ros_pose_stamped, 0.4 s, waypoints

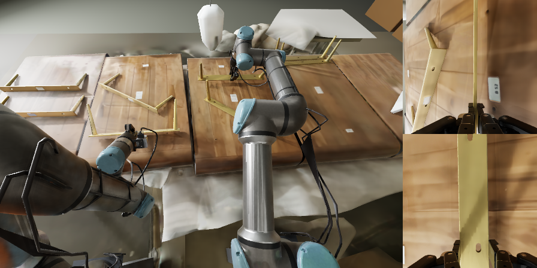R 956 -319 169, 22 -1 -97, -97 3 -23, 41. L 563 235 171, 77 1 -64, -64 -1 -77, 6. Camera 79 -8 878, 54 -9 -84, -10 -99 4
right_pose: {position: {x: 0.9558, y: -0.3191, z: 0.1689}, orientation: {x: -0.693, y: 0.712, z: -0.081, w: 0.079}}
right_gripper: {position: 0.0410}
left_pose: {position: {x: 0.5633, y: 0.2354, z: 0.1713}, orientation: {x: -0.646, y: 0.635, z: -0.297, w: 0.300}}
left_gripper: {position: 0.0061}

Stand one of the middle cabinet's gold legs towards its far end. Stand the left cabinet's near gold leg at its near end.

right_pose: {position: {x: 0.9668, y: -0.3159, z: 0.1507}, orientation: {x: -0.701, y: 0.704, z: -0.081, w: 0.084}}
right_gripper: {position: 0.0313}
left_pose: {position: {x: 0.5641, y: 0.2318, z: 0.1566}, orientation: {x: -0.647, y: 0.624, z: -0.307, w: 0.314}}
left_gripper: {position: 0.0001}
